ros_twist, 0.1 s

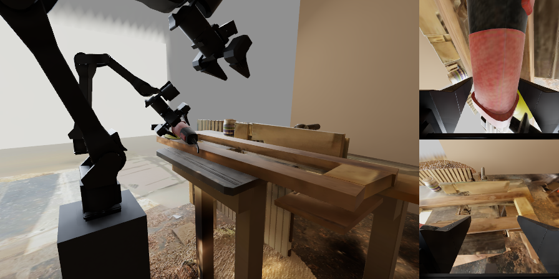R 349 -283 286, 78 0 -62, -1 -100 -1, 86. L 397 130 85, 69 7 -72, -71 22 -66, 75. Camera -35 -710 216, 57 80 -19, 82 -58 0

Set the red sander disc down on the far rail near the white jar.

right_twist: {linear: {x: 0.000, y: 0.000, z: 0.000}, angular: {x: 0.00, y: 0.00, z: 0.00}}
right_gripper: {position: 0.086}
left_twist: {linear: {x: 0.005, y: -0.003, z: 0.046}, angular: {x: -0.01, y: -0.03, z: 0.00}}
left_gripper: {position: 0.034}
